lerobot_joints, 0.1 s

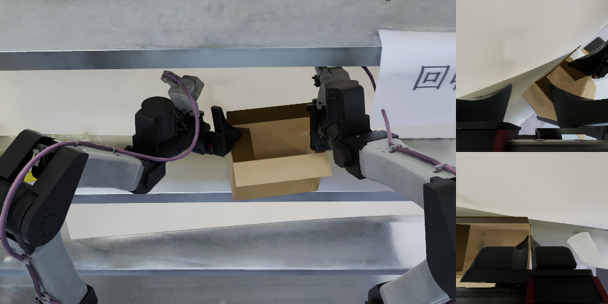R joints 16 79 45 3 6 4, 385 -183 126, 85 13 -52, 14 -99 -1, 4. L joints -27 95 42 40 13 -17, 390 21 129, 74 -63 -22, -55 -76 34, 87. Camera -261 -12 850, 63 2 -77, 0 -100 -2
{"right_j1.pos": 16.1, "right_j2.pos": 79.1, "right_j3.pos": 44.9, "right_j4.pos": 3.0, "right_j5.pos": 6.3, "right_j6.pos": 4.2, "right_grip.pos": 4, "left_j1.pos": -26.9, "left_j2.pos": 95.1, "left_j3.pos": 42.3, "left_j4.pos": 39.7, "left_j5.pos": 13.0, "left_j6.pos": -17.2, "left_grip.pos": 100}

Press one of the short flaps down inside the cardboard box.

{"right_j1.pos": 16.4, "right_j2.pos": 79.1, "right_j3.pos": 44.6, "right_j4.pos": 3.0, "right_j5.pos": 8.9, "right_j6.pos": 5.3, "right_grip.pos": 0, "left_j1.pos": -30.9, "left_j2.pos": 87.6, "left_j3.pos": 43.4, "left_j4.pos": 31.8, "left_j5.pos": 1.9, "left_j6.pos": -18.9, "left_grip.pos": 100}
